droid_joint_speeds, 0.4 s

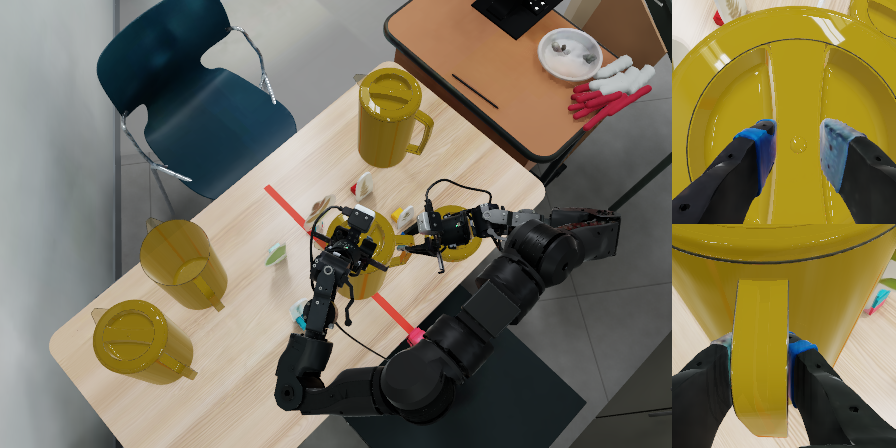R joints -26 52 -13 119 32 20 -8, 225 -83 213, 55 71 -44, 78 -62 -1, 9. L joints -52 -39 60 109 -65 -13 61, 281 -21 267, 20 -65 -73, -95 -30 1, 20. Camera 24 312 1415, 26 -26 -93, -71 -71 0

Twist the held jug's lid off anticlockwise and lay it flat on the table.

[0.00, 0.00, 0.00, 0.00, 0.00, 0.00, 0.00, 1.00, 0.15, 0.05, 0.02, 0.34, 0.32, 0.93, 0.10, 1.00]
